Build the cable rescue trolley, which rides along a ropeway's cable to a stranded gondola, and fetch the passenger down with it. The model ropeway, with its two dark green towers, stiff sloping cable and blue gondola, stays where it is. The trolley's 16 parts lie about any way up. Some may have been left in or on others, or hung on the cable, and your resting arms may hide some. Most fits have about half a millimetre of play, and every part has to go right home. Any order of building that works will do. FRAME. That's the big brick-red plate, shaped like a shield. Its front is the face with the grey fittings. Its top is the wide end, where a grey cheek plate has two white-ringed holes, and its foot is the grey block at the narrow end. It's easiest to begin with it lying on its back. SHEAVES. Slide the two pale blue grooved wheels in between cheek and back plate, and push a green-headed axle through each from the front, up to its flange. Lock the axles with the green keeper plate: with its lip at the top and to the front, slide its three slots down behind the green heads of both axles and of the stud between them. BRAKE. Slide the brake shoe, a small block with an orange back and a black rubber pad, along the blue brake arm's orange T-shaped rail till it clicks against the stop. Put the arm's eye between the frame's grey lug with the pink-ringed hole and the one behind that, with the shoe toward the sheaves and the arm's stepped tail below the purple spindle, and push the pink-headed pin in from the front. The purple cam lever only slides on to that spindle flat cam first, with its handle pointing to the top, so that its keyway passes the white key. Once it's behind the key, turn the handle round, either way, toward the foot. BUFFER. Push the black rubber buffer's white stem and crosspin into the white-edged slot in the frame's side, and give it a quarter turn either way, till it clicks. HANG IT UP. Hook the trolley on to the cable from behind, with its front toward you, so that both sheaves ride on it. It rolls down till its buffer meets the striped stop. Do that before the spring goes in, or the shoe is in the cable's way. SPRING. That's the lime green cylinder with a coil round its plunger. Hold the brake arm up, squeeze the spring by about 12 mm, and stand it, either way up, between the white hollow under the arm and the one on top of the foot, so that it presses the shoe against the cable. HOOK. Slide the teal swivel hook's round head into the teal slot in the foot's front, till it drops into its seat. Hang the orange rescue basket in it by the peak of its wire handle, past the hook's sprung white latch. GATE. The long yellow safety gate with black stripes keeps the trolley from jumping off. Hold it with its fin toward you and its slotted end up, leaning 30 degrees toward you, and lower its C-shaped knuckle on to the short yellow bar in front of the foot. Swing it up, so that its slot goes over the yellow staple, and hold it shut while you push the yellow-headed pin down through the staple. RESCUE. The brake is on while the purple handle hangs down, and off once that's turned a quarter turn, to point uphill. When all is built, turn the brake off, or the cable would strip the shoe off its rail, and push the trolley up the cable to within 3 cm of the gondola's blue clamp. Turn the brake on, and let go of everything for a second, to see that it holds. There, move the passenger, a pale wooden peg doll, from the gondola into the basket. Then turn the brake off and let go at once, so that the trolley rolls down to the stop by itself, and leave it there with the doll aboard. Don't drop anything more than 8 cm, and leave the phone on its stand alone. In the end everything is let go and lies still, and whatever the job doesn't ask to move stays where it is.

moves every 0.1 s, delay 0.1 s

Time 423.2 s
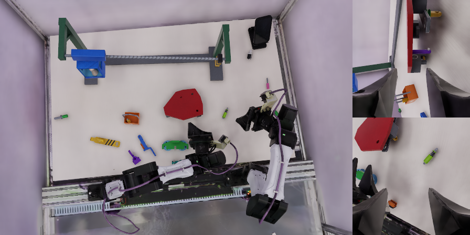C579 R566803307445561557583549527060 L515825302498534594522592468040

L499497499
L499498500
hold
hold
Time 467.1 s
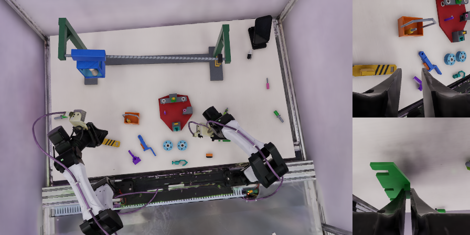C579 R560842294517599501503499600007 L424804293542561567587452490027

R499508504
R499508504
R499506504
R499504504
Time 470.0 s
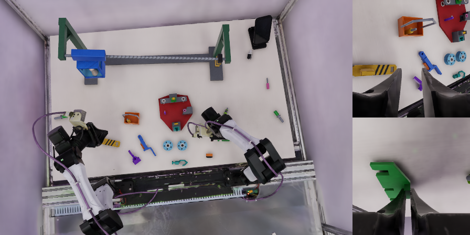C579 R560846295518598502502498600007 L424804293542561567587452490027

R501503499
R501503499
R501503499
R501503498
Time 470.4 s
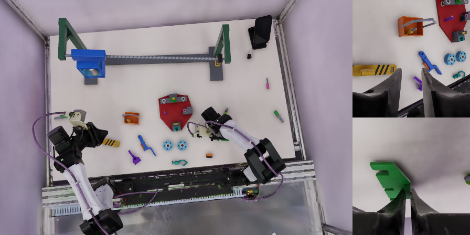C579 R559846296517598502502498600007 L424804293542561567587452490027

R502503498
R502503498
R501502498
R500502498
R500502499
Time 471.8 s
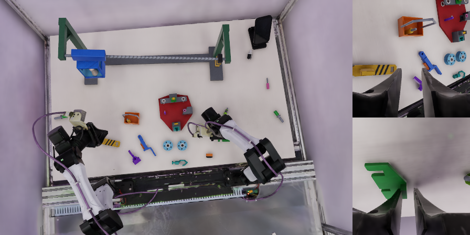C579 R560847296519598504501496600018 L424804293542561567587452490027

R499501497
R499501496
R496482496
R494463496
R492445496499500500500
R490431501
R494445499
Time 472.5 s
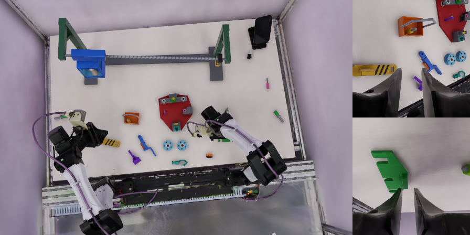C579 R558840296517599502500498600018 L424804293542561567587452490027

R502465494
R507482491498502496500
R505487494499501497500
R502488498
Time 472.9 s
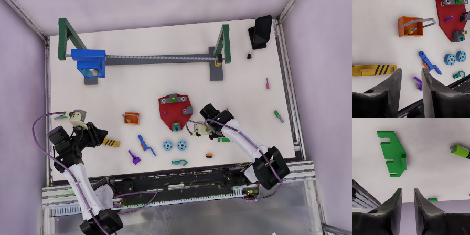C579 R557831296517598502500498600018 L424804293542561567587452490027

R501489500
R500489501
R499491503503501500500
R499493503
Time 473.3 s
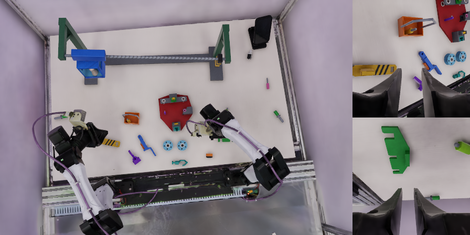C579 R557830295518598501500499600018 L424804293542561567587452490027

R500497502
hold
hold
hold
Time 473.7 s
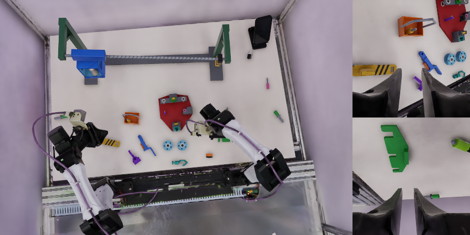C579 R557828295518598502501498600018 L424804293542561567587452490027

hold
hold
hold
hold
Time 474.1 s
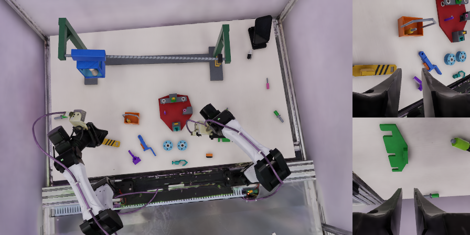C579 R557828295518598502501498600018 L424804293542561567587452490027

R485502497499499507540
R470504493499498513540
R460504491498497517540
R452504489498498521514
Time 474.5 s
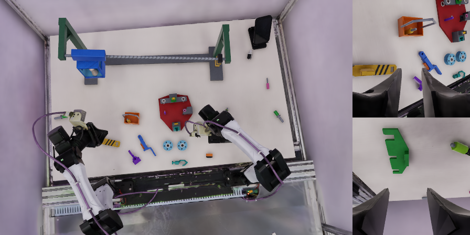C579 R554828294515599502499498600058 L424804293542561567587452490027

R448505488497498523508
R449504489497499523500
R446504488497499524500
R445504488496499525500
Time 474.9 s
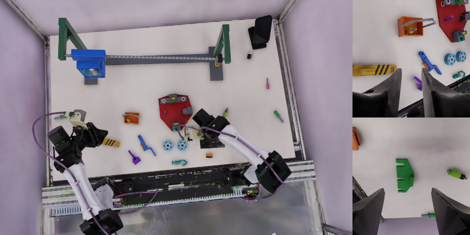C579 R541830290497600501495499600069 L424804293542561567587452490027

R448504488496499524500
R446504488496498525500
R448505487496498524500
R450505486495498523500
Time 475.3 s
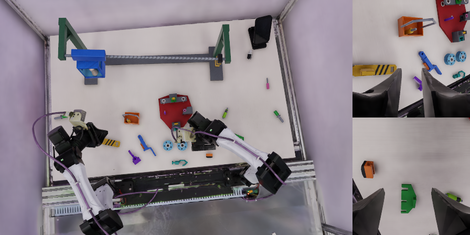C579 R529830288481598500493499600069 L424804293542561567587452490027

R462504489496498518500
R466503491496499516500
R470504491496499515500
R472504490496498514500
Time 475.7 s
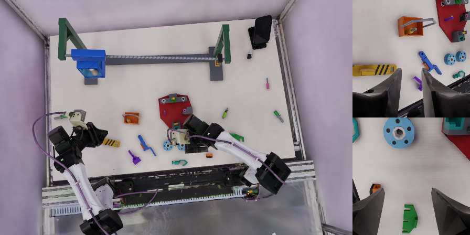C579 R520831286467594498492499600069 L424804293542561567587452490027

R474504491496498513500
R477503492497498511500
R479503493497498511500
R481503493496498510500
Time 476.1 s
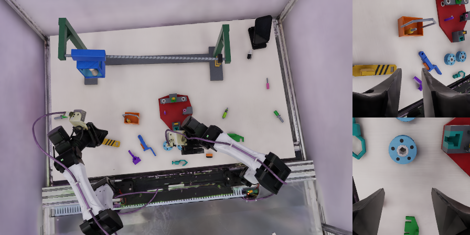C579 R514831284460592497491499600069 L424804293542561567587452490027

R482504493496498509500
R482503493496498509500
R484504493497498508500
R488505493496499506500
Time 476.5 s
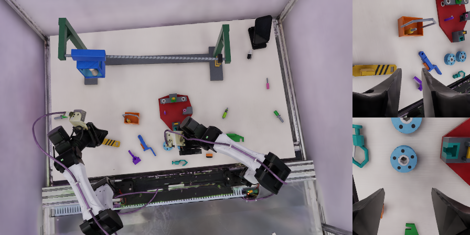C579 R511831284455589497491499600069 L424804293542561567587452490027

R491505494497499505500
R492505495497499504500
R493505495497498504500
R494505495497498504500
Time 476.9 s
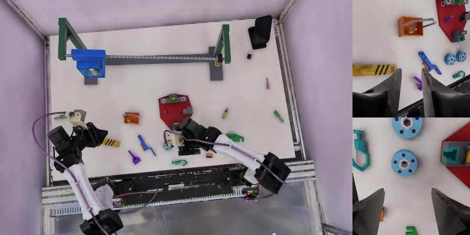C579 R510831284454589497491499600069 L424804293542561567587452490027

R495504496497498503500
R496503497498499502500
R497502499
hold
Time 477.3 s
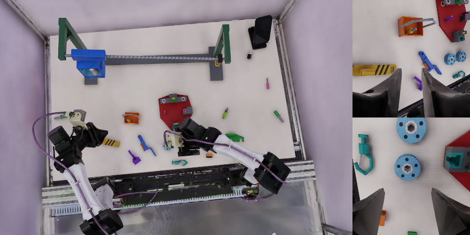C579 R508832282451587494489501599069 L424804293542561567587452490027

hold
hold
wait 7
R497510500500501500492
R494518499501501500492
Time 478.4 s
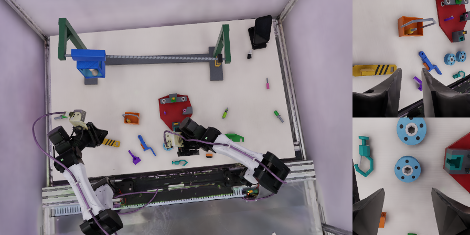C579 R508832282451587494489501599068 L424804293542561567587452490027

R491523499502501500494
R489518501503501502500
R487512506504502503500
R487508509505502503500
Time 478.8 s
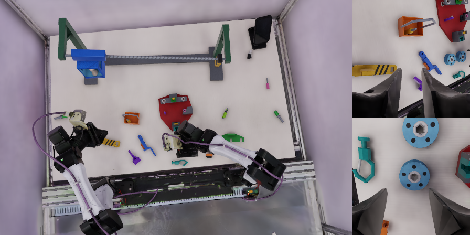C579 R507839280453588491489504599062 L424804293542561567587452490027

R488507508505502503500
R491508506504501502500
R493507506504501501500
R492506507503501501500
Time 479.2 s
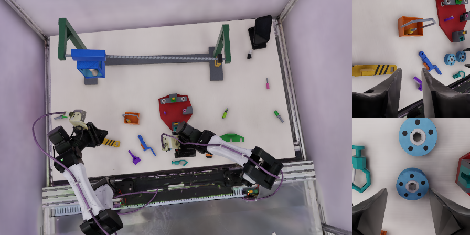C579 R505843280451587493490503599062 L424804293542561567587452490027

R492506506503501501500
R493504505503501501500
R495501505504501502500
R496499505504501501500
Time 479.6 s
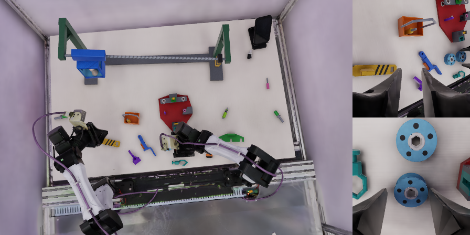C579 R504845280451587493490503599062 L424804293542561567587452490027

R497499505503501501500
R496497506503501501500
R496497506503501501500
R497497505503500501500
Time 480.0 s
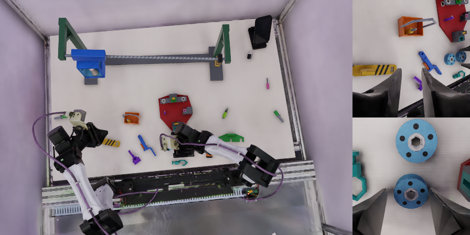C579 R504845281451587494491502600062 L424804293542561567587452490027

R497498504
R498498503
R498498502
R498498501
